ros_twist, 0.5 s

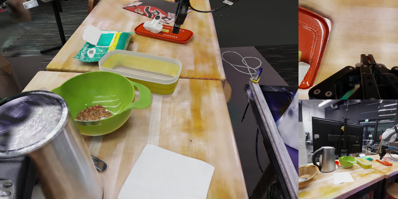R 413 -218 92, 19 0 -98, 3 100 0, 6. Camera 456 563 439, 5 -76 -65, -100 -6 0

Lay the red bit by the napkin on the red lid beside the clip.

twist: {linear: {x: -0.002, y: -0.114, z: -0.022}, angular: {x: 0.00, y: 0.00, z: 0.00}}
gripper: {position: 0.000}
